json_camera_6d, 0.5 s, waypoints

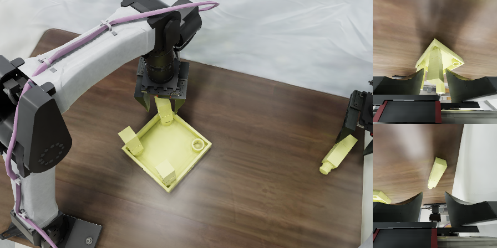R 390 44 624, -5 43 90, 90 41 -15, 62. L -58 -42 639, -1 39 92, 100 9 -3, 62. Camera 683, 0 -37 -93
{"right": {"position": [0.390, 0.044, 0.624], "rotation": [0.433, -0.803, 0.410, 0.900, 0.408, -0.152], "gripper": 0.062}, "left": {"position": [-0.058, -0.042, 0.639], "rotation": [0.092, -0.915, 0.393, 0.996, 0.089, -0.026], "gripper": 0.062}}

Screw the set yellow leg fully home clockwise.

{"right": {"position": [0.390, 0.044, 0.624], "rotation": [0.433, -0.802, 0.411, 0.900, 0.408, -0.152], "gripper": 0.062}, "left": {"position": [-0.055, -0.048, 0.632], "rotation": [-0.303, -0.884, 0.356, 0.953, -0.281, 0.114], "gripper": 0.062}}
